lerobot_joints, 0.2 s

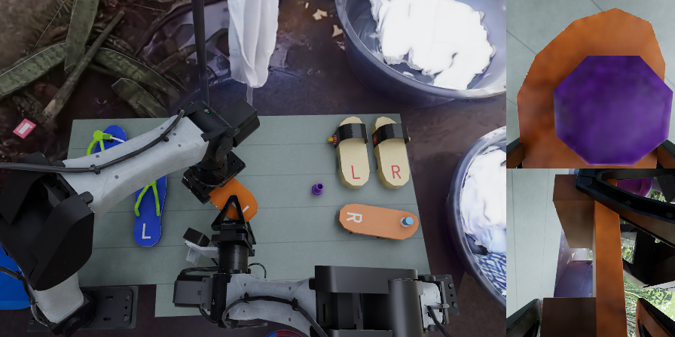R joints 86 126 71 -36 76 -13, 188 18 209, 97 -7 -24, 24 21 95, 61. L joints -46 118 87 -64 4 -89, 246 62 193, -10 1 -99, 68 -73 -7, 70. Camera 55 3 883, 31 -3 -95, -3 -100 2
{"right_j1.pos": 86.3, "right_j2.pos": 126.1, "right_j3.pos": 71.4, "right_j4.pos": -35.6, "right_j5.pos": 76.2, "right_j6.pos": -13.1, "right_grip.pos": 63, "left_j1.pos": -46.1, "left_j2.pos": 118.0, "left_j3.pos": 87.4, "left_j4.pos": -63.7, "left_j5.pos": 3.8, "left_j6.pos": -89.5, "left_grip.pos": 72}

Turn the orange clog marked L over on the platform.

{"right_j1.pos": 86.3, "right_j2.pos": 126.1, "right_j3.pos": 71.4, "right_j4.pos": -35.6, "right_j5.pos": 76.2, "right_j6.pos": -13.1, "right_grip.pos": 63, "left_j1.pos": -46.1, "left_j2.pos": 118.0, "left_j3.pos": 87.4, "left_j4.pos": -63.7, "left_j5.pos": 3.8, "left_j6.pos": -89.5, "left_grip.pos": 30}
